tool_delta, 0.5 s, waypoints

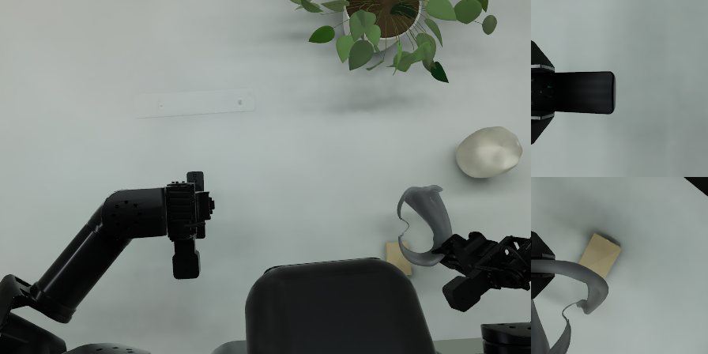R 370 1068 14, -36 93 10, -48 -28 83, 9. L -152 1082 118, 0 99 17, -100 1 -4, 36. Camera 1186, 0 99 16, 100 0 0

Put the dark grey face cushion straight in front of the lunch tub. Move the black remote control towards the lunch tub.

R380419444503499497491 L492305526496500475464
